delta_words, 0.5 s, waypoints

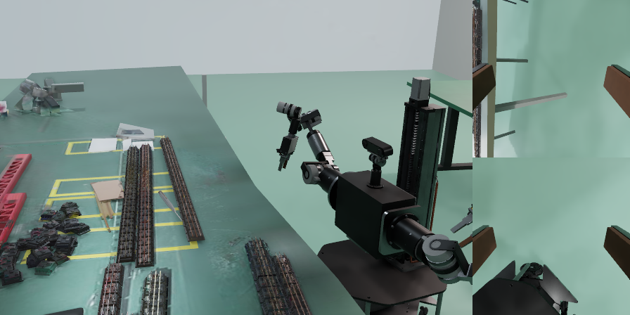R 235 957 2481, -25 96 -10, 36 19 91, 74. L 694 787 1439, -81 58 -10, 53 79 30, 74. Base. Camera 835, 0 34 94, 100 0 0

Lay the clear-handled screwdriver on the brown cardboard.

R right 0 L left 94 up 145 away 21 tipaway 31 ccw 23 tipleft 2 B500500501
